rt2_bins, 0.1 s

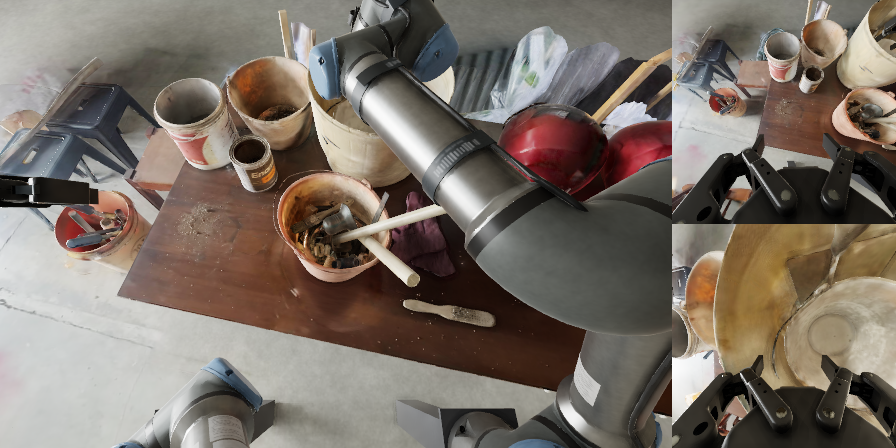R 735 -25 248, 12 25 -96, -10 -96 -26, 87. L 372 376 416, 45 -1 -90, 0 -100 2, 87. Camera 151 1 790, 43 -1 -90, 0 -100 0

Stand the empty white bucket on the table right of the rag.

0 129 129 124 129 130 131 122 128 128 128 128 128 128 1
